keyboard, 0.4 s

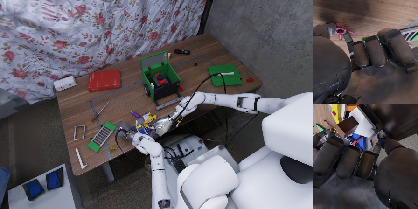R -1 955 344, -38 91 18, 85 27 45, 0, tips -53 -158 224, -56 -164 223, -25 -142 141, -5 -144 132, 11 -151 128. L -196 949 391, 2 96 28, -100 -1 8, 17, tips -67 151 214, -69 180 218, -35 149 126, -22 154 116, -3 163 109. Camera 963, 0 86 51, 100 0 0

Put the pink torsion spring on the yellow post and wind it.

R> d1 s1 L> d1 r11 s1 x17
